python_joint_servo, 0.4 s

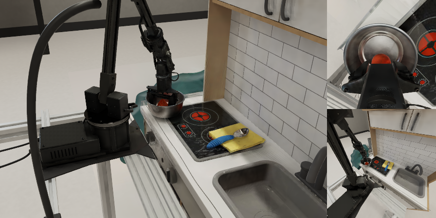R joints 43 16 40 2 34 -4, 186 173 30, 0 -1 -100, 72 -70 1, 51. Camera -88 -635 483, 28 83 -48, 94 -33 -1
arm.servo_j([0.752, 0.276, 0.696, 0.026, 0.593, -0.071])
arm.gripper.move(0.051)

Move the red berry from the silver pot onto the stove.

arm.servo_j([0.756, 0.301, 0.695, 0.027, 0.570, -0.058])
arm.gripper.move(0.000)
